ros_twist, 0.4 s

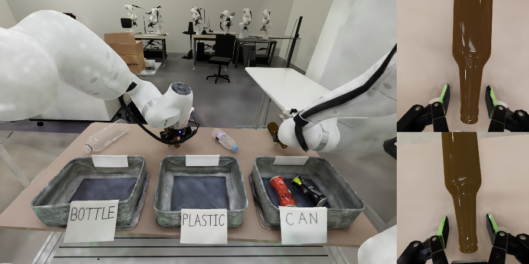R 588 -425 25, 50 -1 -87, -1 -100 0, 61. L 574 103 24, 35 13 -93, 35 -94 0, 57. Camera -101 14 560, 82 -3 -57, -1 -100 3

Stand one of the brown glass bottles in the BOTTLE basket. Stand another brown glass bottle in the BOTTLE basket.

right_twist: {linear: {x: -0.001, y: 0.000, z: -0.002}, angular: {x: -0.01, y: 0.00, z: 0.00}}
right_gripper: {position: 0.017}
left_twist: {linear: {x: 0.002, y: 0.001, z: -0.004}, angular: {x: 0.00, y: 0.01, z: 0.00}}
left_gripper: {position: 0.014}
